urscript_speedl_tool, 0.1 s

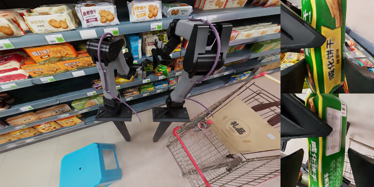R 120 383 514, -44 88 16, 83 33 45, 79. L 96 401 539, 99 0 -10, -3 94 -35, 62. Camera 441, -1 79 61, 100 1 0

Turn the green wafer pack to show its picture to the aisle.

speedl(in_tool([0.014, -0.008, -0.007, 0.02, 0.09, -0.04]), a=5) # right
rq_move(23) # right
speedl(in_tool([0.000, 0.000, 0.000, 0.00, 0.00, 0.00]), a=5) # left
rq_move(92) # left
